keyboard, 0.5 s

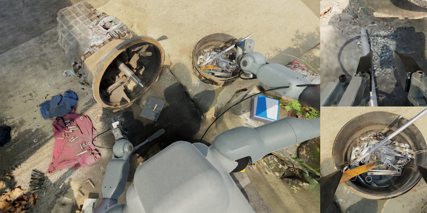R 399 1057 596, 2 81 59, 100 -1 -2, 100. L -267 1354 256, -25 78 57, 91 -1 41, 28. Camera 1462, 0 96 27, 100 0 0

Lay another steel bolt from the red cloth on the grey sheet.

L> a128 s38 k1 q21 l1
